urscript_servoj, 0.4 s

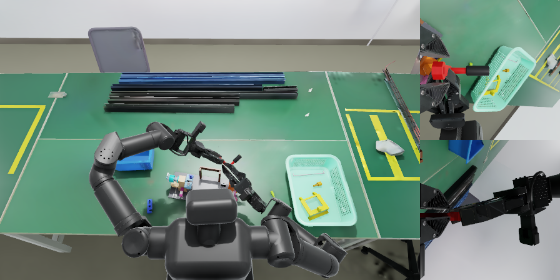R joints 14 -52 27 -123 -1 -14 -13, 408 -77 266, 76 64 10, 52 -70 49, 12. L joints 70 143 61 -97 111 29 -31, 427 -48 287, -12 -83 -54, -81 -23 54, 39. Camera -161 -12 1384, 54 1 -84, 1 -100 -1
servoj([0.2456, -0.9037, 0.4799, -2.1454, -0.0180, -0.2448, -0.2186]) # right
rq_move(227) # right
servoj([1.2155, 2.4956, 1.0577, -1.7005, 1.9366, 0.4987, -0.5423]) # left
rq_move(164) # left

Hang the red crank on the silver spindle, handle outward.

rq_move(255) # right
servoj([1.2237, 2.5047, 1.0589, -1.6991, 1.9392, 0.4923, -0.5347]) # left
rq_move(173) # left
